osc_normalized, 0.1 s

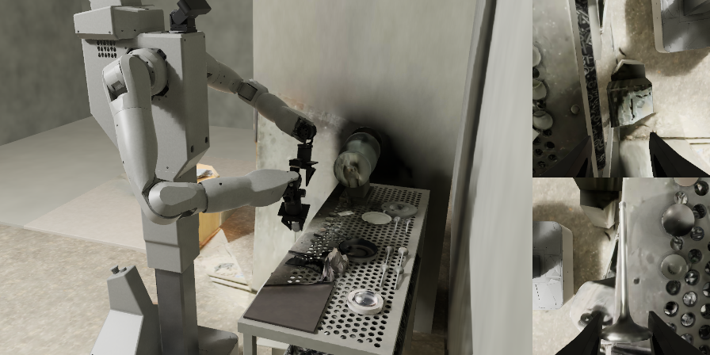R 503 -3 71, 2 36 -93, 100 0 3, 36. L 453 272 137, -3 -18 -98, -99 14 1, 44. Base. Head 0 52. Camera 890 -1572 849, -28 90 -34, 95 30 0

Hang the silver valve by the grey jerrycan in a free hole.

[0.011, 0.000, 0.049, -0.084, -0.030, 0.075, 1.00, 0.000, 0.000, 0.000, 0.000, 0.000, 0.000, 0.02, 0.000, 0.000, 0.000, 0.000, 0.000]
